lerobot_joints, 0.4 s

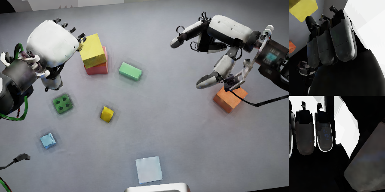R joints -37 -53 75 -33 41 26, 437 -109 210, -37 93 1, -93 -37 0, 89, tips 34 133 70, 39 17 79, 26 76 4, 40 74 -8, 53 73 -26. L joints 17 -52 65 79 -8 -7, 487 173 157, -19 -46 -87, 82 -56 12, 80, tips 32 -127 73, 33 -22 78, 20 -73 12, 33 -72 -2, 47 -71 -15. Camera 162 22 974, 26 -3 -96, -11 -99 0
{"right_j1.pos": -36.5, "right_j2.pos": -52.9, "right_j3.pos": 75.4, "right_j4.pos": -33.0, "right_j5.pos": 41.0, "right_j6.pos": 25.7, "right_grip.pos": 92, "right_thumb_x.pos": 34.5, "right_thumb_y.pos": 132.8, "right_thumb_z.pos": 69.9, "right_index_x.pos": 39.1, "right_index_y.pos": 16.6, "right_index_z.pos": 78.6, "right_middle_x.pos": 26.1, "right_middle_y.pos": 75.8, "right_middle_z.pos": 4.2, "right_ring_x.pos": 39.7, "right_ring_y.pos": 73.6, "right_ring_z.pos": -8.2, "right_little_x.pos": 53.0, "right_little_y.pos": 73.2, "right_little_z.pos": -26.0, "left_j1.pos": 17.3, "left_j2.pos": -51.9, "left_j3.pos": 64.9, "left_j4.pos": 79.2, "left_j5.pos": -8.0, "left_j6.pos": -6.6, "left_grip.pos": 85, "left_thumb_x.pos": 32.0, "left_thumb_y.pos": -127.0, "left_thumb_z.pos": 73.3, "left_index_x.pos": 32.9, "left_index_y.pos": -22.4, "left_index_z.pos": 77.6, "left_middle_x.pos": 19.9, "left_middle_y.pos": -72.6, "left_middle_z.pos": 11.8, "left_ring_x.pos": 33.3, "left_ring_y.pos": -71.7, "left_ring_z.pos": -2.0, "left_little_x.pos": 47.3, "left_little_y.pos": -71.2, "left_little_z.pos": -15.5}

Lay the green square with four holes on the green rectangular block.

{"right_j1.pos": -36.3, "right_j2.pos": -52.9, "right_j3.pos": 75.3, "right_j4.pos": -33.7, "right_j5.pos": 41.0, "right_j6.pos": 26.2, "right_grip.pos": 98, "right_thumb_x.pos": 34.6, "right_thumb_y.pos": 132.3, "right_thumb_z.pos": 69.9, "right_index_x.pos": 39.3, "right_index_y.pos": 17.0, "right_index_z.pos": 78.6, "right_middle_x.pos": 26.1, "right_middle_y.pos": 75.8, "right_middle_z.pos": 4.2, "right_ring_x.pos": 39.7, "right_ring_y.pos": 73.6, "right_ring_z.pos": -8.2, "right_little_x.pos": 53.0, "right_little_y.pos": 73.2, "right_little_z.pos": -26.0, "left_j1.pos": 23.3, "left_j2.pos": -52.5, "left_j3.pos": 74.5, "left_j4.pos": 82.8, "left_j5.pos": -32.3, "left_j6.pos": -3.1, "left_grip.pos": 76, "left_thumb_x.pos": 32.5, "left_thumb_y.pos": -125.2, "left_thumb_z.pos": 73.4, "left_index_x.pos": 33.1, "left_index_y.pos": -23.5, "left_index_z.pos": 77.5, "left_middle_x.pos": 19.9, "left_middle_y.pos": -72.6, "left_middle_z.pos": 11.8, "left_ring_x.pos": 33.3, "left_ring_y.pos": -71.7, "left_ring_z.pos": -2.0, "left_little_x.pos": 47.3, "left_little_y.pos": -71.2, "left_little_z.pos": -15.5}
